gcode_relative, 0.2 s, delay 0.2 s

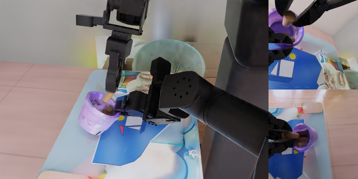R 337 18 151, 15 30 -94, -3 -95 -31, 20. L 321 8 62, 64 -49 -60, -76 -29 -58, 7. Camera 189 621 587, 11 -80 -58, -99 -14 0

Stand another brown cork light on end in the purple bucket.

T1 G91 G1 X7.7 Y4.3 Z-13.2 A0.5 B-0.3 C0.5 S7.6
T2 G91 G1 X0.0 Y0.0 Z0.0 A0.0 B0.0 C0.0 S0.0
